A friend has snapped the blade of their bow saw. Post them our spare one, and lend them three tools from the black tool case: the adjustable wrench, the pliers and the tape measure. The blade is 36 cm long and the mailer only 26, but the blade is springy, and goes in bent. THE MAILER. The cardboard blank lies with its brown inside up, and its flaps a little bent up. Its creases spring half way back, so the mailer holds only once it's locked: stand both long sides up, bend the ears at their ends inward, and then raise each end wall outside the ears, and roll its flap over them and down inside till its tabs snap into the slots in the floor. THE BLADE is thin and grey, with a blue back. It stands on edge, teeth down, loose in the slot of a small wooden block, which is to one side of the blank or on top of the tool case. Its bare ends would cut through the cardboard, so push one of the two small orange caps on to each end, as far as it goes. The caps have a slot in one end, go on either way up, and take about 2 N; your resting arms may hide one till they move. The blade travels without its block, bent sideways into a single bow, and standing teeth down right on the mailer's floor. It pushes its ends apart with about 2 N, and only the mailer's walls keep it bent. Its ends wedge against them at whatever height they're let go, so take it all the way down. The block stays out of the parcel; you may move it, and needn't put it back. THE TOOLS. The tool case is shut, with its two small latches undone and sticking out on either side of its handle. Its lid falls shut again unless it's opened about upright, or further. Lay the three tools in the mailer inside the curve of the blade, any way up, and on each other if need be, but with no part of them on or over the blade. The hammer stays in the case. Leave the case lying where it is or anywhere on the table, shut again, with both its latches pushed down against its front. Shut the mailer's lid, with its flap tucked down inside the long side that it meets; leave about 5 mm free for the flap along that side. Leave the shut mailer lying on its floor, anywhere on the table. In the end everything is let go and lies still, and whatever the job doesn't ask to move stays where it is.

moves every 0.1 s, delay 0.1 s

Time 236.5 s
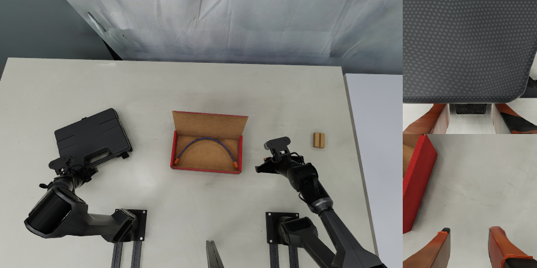C572 R563717293491592537597499523036 L378745281488595528590498544040

R499493504503500501500 L498499503500501501495
R499493504503500501500 L499499503500501501495
R498493503503499501500 L498499503500501501495
R498492503503499501500 L499499503500501501495
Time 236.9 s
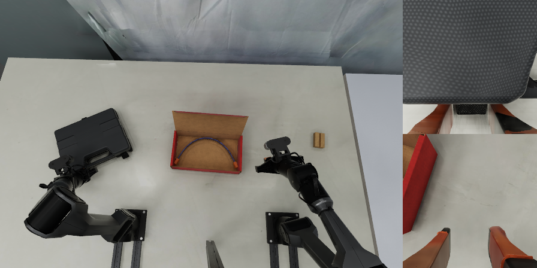C572 R563717293491592537597500523036 L378745281488595528590498544032

R498493503503499501500 L499499503500501501495
R498493503503499501500 L498499503500500501495
R498493503503499501500 L498499503500500501495
R498493503503499501500 L498499502500500501495
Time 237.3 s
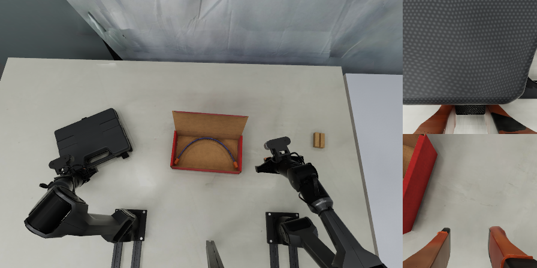C572 R563717293491592537597500523036 L378745281488595528590498544027

R498493504503499501500 L498499502500500501495
R499494503 L498499503500500501508
R499495503 L498499503
R499495503 L498499502
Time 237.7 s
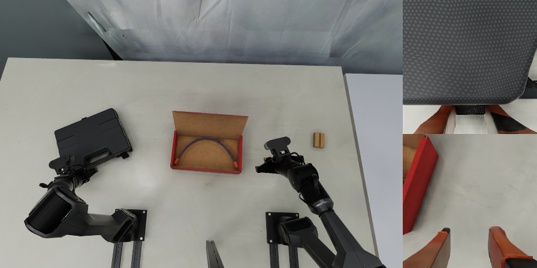C572 R563716293491592538597499524036 L378745281488595528590498544027

R499495503 L498493503502500501500
R499496503 L498488503504501502500
R499495503 L497478504507501504500
R499495503 L497470506509501505500
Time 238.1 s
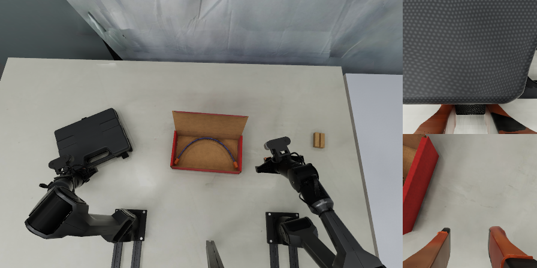C572 R563716293491592538597499524036 L378743282487594530590498544027

R499495503 L496461509511501506500
R499496503 L495454512512501506500
R499495503 L492449516511500506500
R499496502 L490447519509500505500
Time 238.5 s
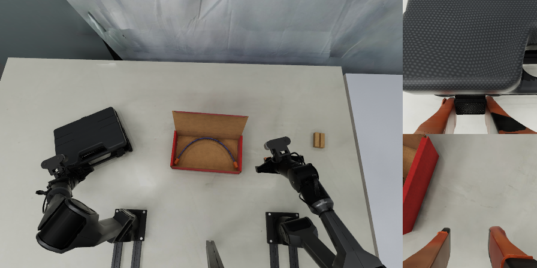C572 R563716293491592539597499524036 L377732284482590540590499544027

R499496502 L487447524508500504500
R500496502 L486447527508500504500
R499496502 L484449531508500504500
R499497502 L483450534509499505500
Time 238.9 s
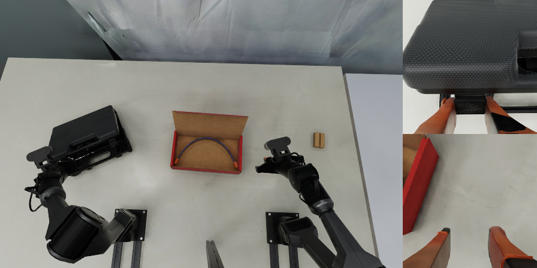C572 R563716293491592539597499524036 L373716292479586547591499542027

R500497502 L482453537509499505500
R500497502 L481456538509499505500
R500497502 L479458541509499505500
R500497502 L477460545510499505500
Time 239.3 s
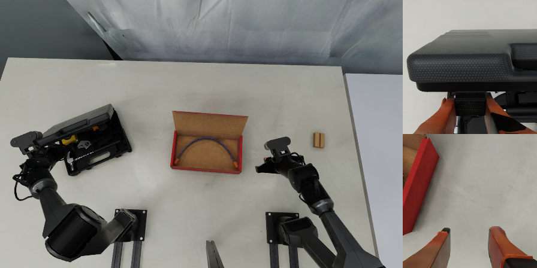C572 R563716293491592539597499524036 L367703303475580554591500542027

R500497502 L478466545510499504500
R500497502 L479472542509498504500
R500498502 L481478536508498503500
R500498501 L481482536508498503500
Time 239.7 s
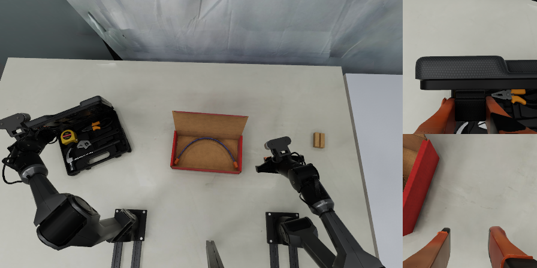C572 R563715293491591539597500524036 L361695317473575560591500542027

L479483539508498504500
L480485536508497503500
L479489537507497503500
L478492539506498503500
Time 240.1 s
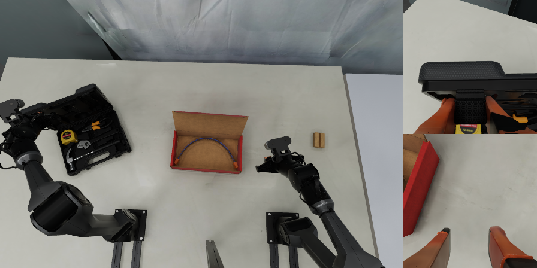C572 R563715294490591540597500524036 L355692328471571565591499542027

L480493536505498502500
L480497536505498502500
L480501537505498502500
L481501534504498502500
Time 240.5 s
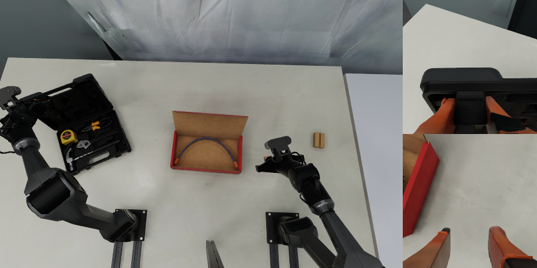C572 R563715294490591540597500524036 L350693339470568567591499542027

L481505534504498503500
L481508535504499503500
L482508531504499502500
L483512531504499502500
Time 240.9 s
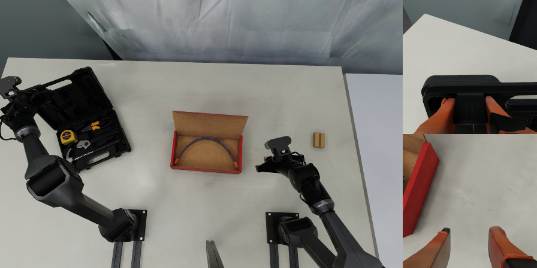C572 R563715294490591540597500524036 L344697352469565569591499542027

L482516531504498502500
L484515528504498502500
L484518527503499502500
L484522527502499502500
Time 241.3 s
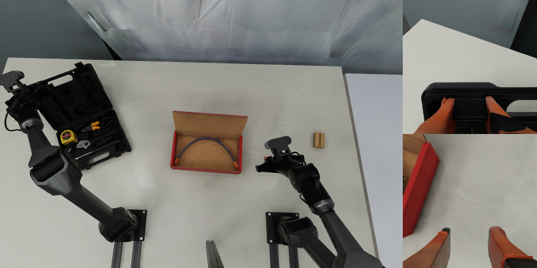C572 R563715294490591540597500524036 L340704362468563571590499543027

L486521523
L487524522
L488528521
L489526519
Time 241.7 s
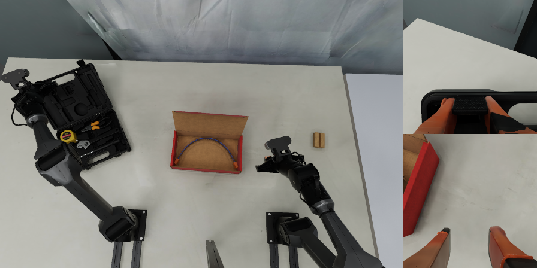C572 R563715294490591540597500524036 L336714369467562571590499543027

L490528517502500501500
L491532516
L494522511
L495522509
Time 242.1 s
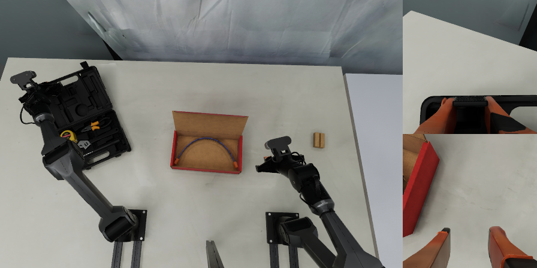C572 R563715294490591540597500524036 L333725374467562571590499543027

L496522509
L497521509
L497519508
L499508506502500502523
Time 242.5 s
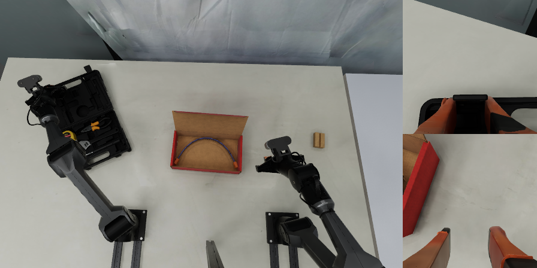C572 R563715294490591540597500524036 L332735375467563571590498543027

L500499504502500502523
L500492504503500502512
L500490504503500502500
L500490504
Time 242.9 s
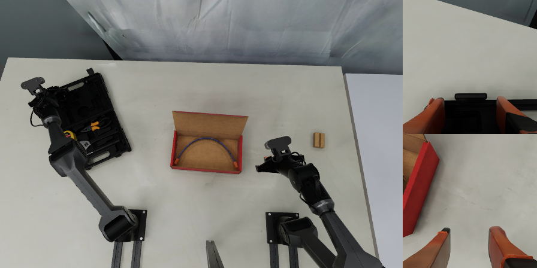C572 R563715294490591540597500524036 L332737376467563571590498543049

L500490504
L501491504
L501490504
L505482495
L509473485
L511464480502500502500
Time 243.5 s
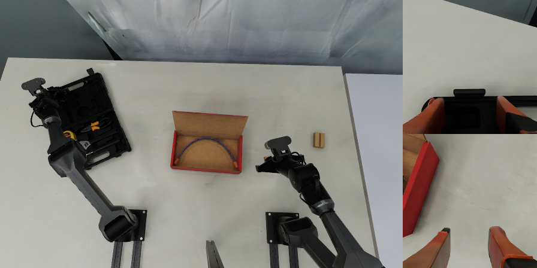C572 R563715294490591540597500524036 L334737373468564570590498543049

L510457478503499503500
L518463481501500501495
L528472484498502498495
L535479488496504495495
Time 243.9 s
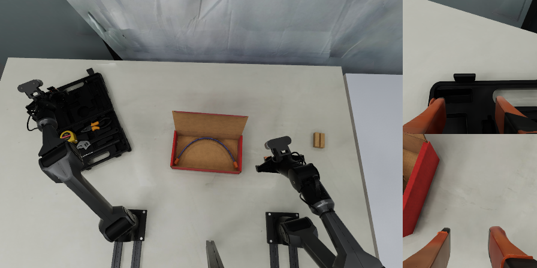C572 R563715294490591540597500524036 L339727366469565570590498543045

L540483487495504494495
L544486486493505494500
L544487485493504494500
L542488482493503494500
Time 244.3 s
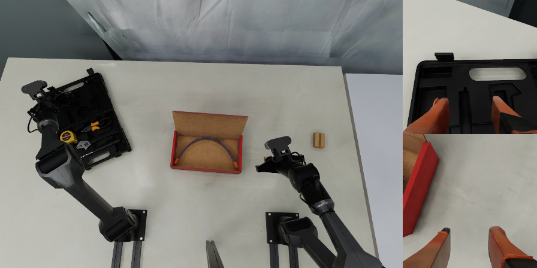C572 R563715294490591540597500524036 L350724361475571566591494540041

L540489479492503495500
L539490477492503495500
L537491475492502495500
L536492473492501496500
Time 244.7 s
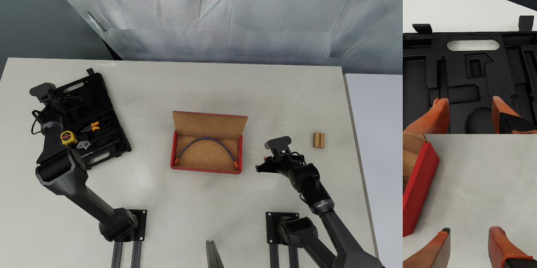C572 R563715294490591540597500524036 L364721352482579559592492539041

L535493473492501496500
L534494471492501497500
L533495469492501497500
L531495469492500497500
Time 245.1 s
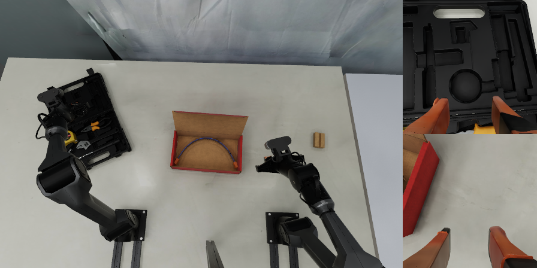C572 R563715294490591540597500524036 L373720343486584552592491539041

L529496467492500498500
L528497466491500498500
L525497468492500499500
L518497477494500499500
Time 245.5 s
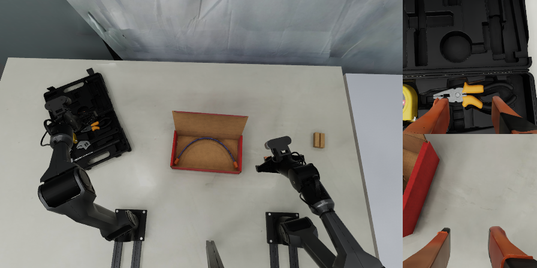C572 R563715294490591540597500524036 L383720330489590542591492541041

L514497481496500500500
L513497482496500500500
L512497483496500501500
L511497485496500501500
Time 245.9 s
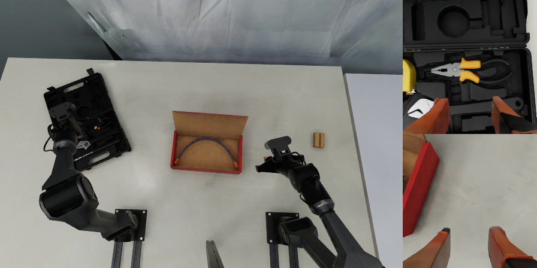C572 R563715294490591540597500524036 L387720324489592538591494542041

L509498488
L508497490498500500500
L507497491
L507497492498500500500
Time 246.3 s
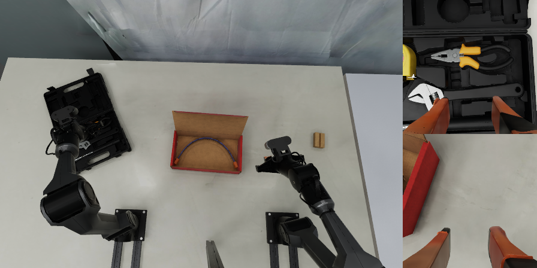C572 R563715294490591540597500524036 L389720320489593535590495542041

L507497492
L506497493
L505497495
L504497498
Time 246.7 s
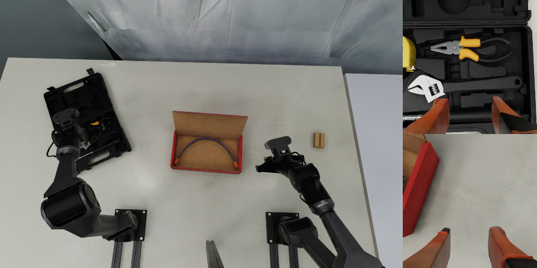C572 R563715294490591540597500524036 L390720318489594534590495543041

L503497499
L502497500
L502496500
L502496500
L502496500
L502496500
L502496500
L502496500
L502497500
